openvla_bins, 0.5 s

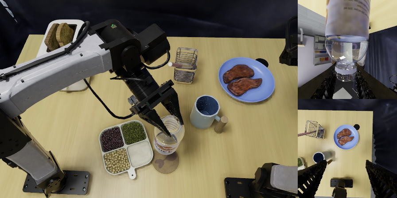R 381 -100 521, 2 8 100, 100 3 -2, 94. L 54 61 471, 59 80 6, 76 -58 28, 39. Camera 713, -2 -50 -87

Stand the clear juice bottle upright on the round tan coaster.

128 128 128 128 128 128 255 129 128 128 128 128 127 0
